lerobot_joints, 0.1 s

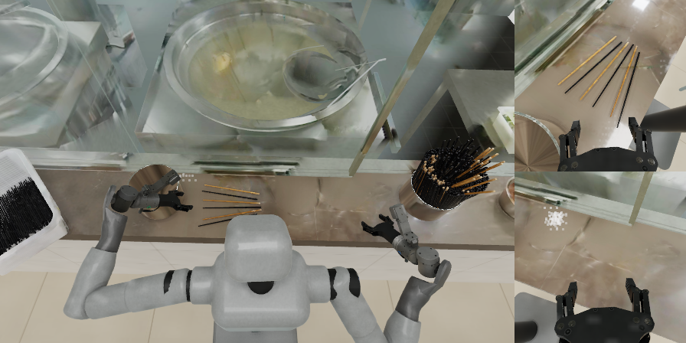R joints -52 29 79 -126 29 44 69, 260 -441 185, 77 27 -58, 35 -93 3, 72. L joints 32 75 -43 -115 -46 50 -64, 356 287 165, 34 -61 -72, -80 -58 12, 72. Camera -155 24 1202, 53 -2 -85, -1 -100 2
{"right_j1.pos": -52.2, "right_j2.pos": 29.0, "right_j3.pos": 78.8, "right_j4.pos": -126.2, "right_j5.pos": 28.6, "right_j6.pos": 44.0, "right_j7.pos": 69.1, "right_grip.pos": 100, "left_j1.pos": 32.5, "left_j2.pos": 75.0, "left_j3.pos": -43.2, "left_j4.pos": -115.0, "left_j5.pos": -45.7, "left_j6.pos": 50.1, "left_j7.pos": -63.8, "left_grip.pos": 100}

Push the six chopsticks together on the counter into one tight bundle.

{"right_j1.pos": -52.2, "right_j2.pos": 29.0, "right_j3.pos": 78.8, "right_j4.pos": -126.2, "right_j5.pos": 28.6, "right_j6.pos": 44.0, "right_j7.pos": 69.1, "right_grip.pos": 100, "left_j1.pos": 24.7, "left_j2.pos": 74.7, "left_j3.pos": -33.1, "left_j4.pos": -115.5, "left_j5.pos": -46.3, "left_j6.pos": 49.5, "left_j7.pos": -60.7, "left_grip.pos": 100}
